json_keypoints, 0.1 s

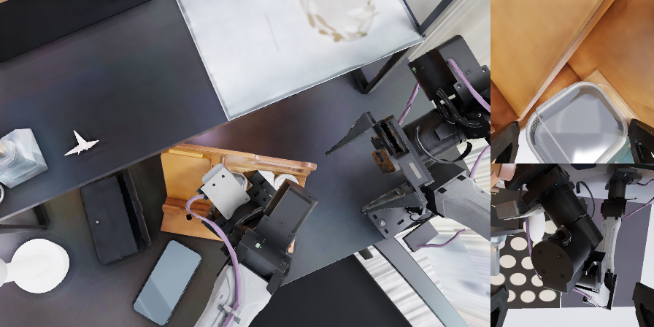R 119 -158 263, 11 94 -32, -99 8 -9, 89. L 221 -12 95, 62 -5 -78, 11 -98 15, 77. Camera 151 5 787, 14 -10 -99, -58 -81 0
{"right": {"points": [106.3, -270.8, 302.4, 173.5, -162.6, 268.3, 65.0, -153.4, 258.7]}, "left": {"points": [145.9, -6.3, 189.0, 226.0, -59.8, 102.4, 215.3, 36.0, 88.3]}}

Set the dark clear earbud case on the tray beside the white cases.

{"right": {"points": [106.3, -270.8, 302.5, 173.6, -162.6, 268.4, 64.9, -153.4, 258.7]}, "left": {"points": [130.2, 1.9, 229.8, 213.7, -52.5, 147.3, 202.8, 42.2, 130.5]}}
